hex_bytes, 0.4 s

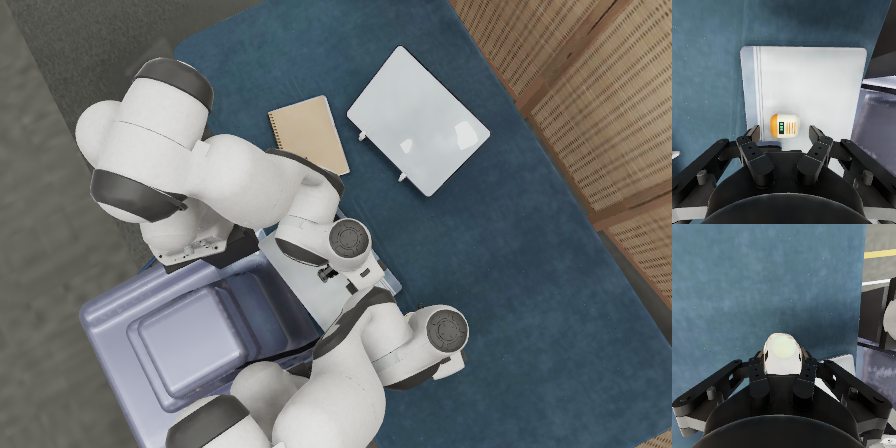R 181 1258 -2, 0 100 0, -93 0 -37, 49. L 24 1312 153, 0 100 -1, -78 -1 -63, 77. Camera 1369, 0 98 18, 100 0 0

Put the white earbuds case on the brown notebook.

800800800800800800E397FE8098BD8057F9801181
